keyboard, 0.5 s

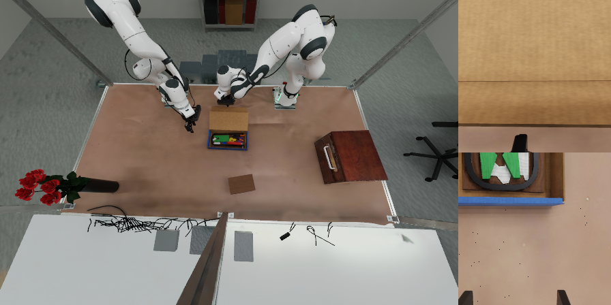R -279 892 480, 9 96 -25, -8 -24 -97, 70. L -23 944 719, 5 100 2, -100 5 5, 0. Camera 1063, -1 95 31, 100 1 0

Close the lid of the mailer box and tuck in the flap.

R> x1 L> a3 r33 s47
